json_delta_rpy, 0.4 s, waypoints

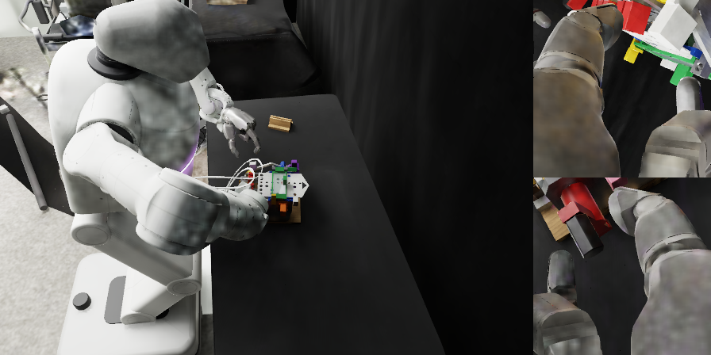R 279 -115 165, 37 82 -42, 86 -13 49, 38, tips -49 -72 199, -46 -118 199, -24 -78 97, -5 -82 91, 16 -87 80. L 305 157 139, 10 -71 -70, 97 -9 23, 51, tips -51 65 199, -49 126 199, -25 77 99, -5 79 94, 14 83 85. Camera 259 -829 1058, 8 68 -73, 99 -12 0

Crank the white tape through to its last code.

{"right": {"position": {"x": 0.4, "y": -0.5, "z": -0.1}, "rotation": {"roll": -0.1, "pitch": -0.1, "yaw": -0.1}, "grip": 0.43, "thumb": {"thumb_x": 0.2, "thumb_y": -0.5, "thumb_z": -0.1}, "index": {"index_x": 0.3, "index_y": 1.0, "index_z": -0.2}, "little": {"little_x": 0.0, "little_y": -0.1, "little_z": 0.0}}, "left": {"position": {"x": -12.8, "y": 19.9, "z": 2.2}, "rotation": {"roll": 1.8, "pitch": 0.8, "yaw": 1.2}, "grip": 0.74, "thumb": {"thumb_x": -3.2, "thumb_y": -7.6, "thumb_z": 0.6}, "index": {"index_x": -3.6, "index_y": 9.9, "index_z": 0.6}}}
